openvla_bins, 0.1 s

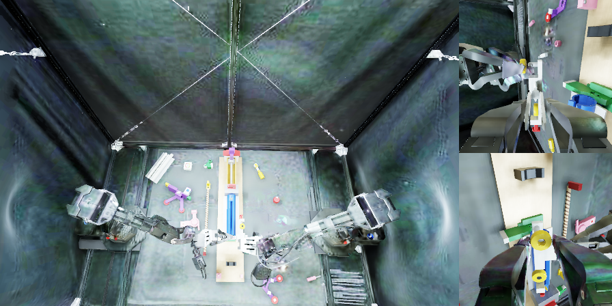R 63 366 1003, -47 38 80, -88 -22 -41, 22. L -3 337 1019, 90 20 39, -44 39 81, 21. Camera 1216, 2 -45 -89

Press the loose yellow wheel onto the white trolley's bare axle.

128 128 128 128 128 128 0 128 128 128 128 128 128 0
